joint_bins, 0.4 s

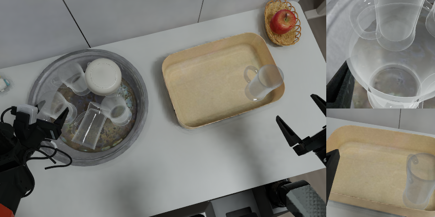R joints 0 46 -44 4 14 -2, 218 -293 287, 96 24 -14, 24 -97 0, 92. L joints 6 100 -53 -15 -33 19, 429 284 119, 74 -48 -47, -53 -85 2, 69. Camera 166 31 839, 24 -7 -97, -27 -96 0

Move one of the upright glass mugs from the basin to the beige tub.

128 128 128 128 128 128 255 128 128 127 128 129 127 78
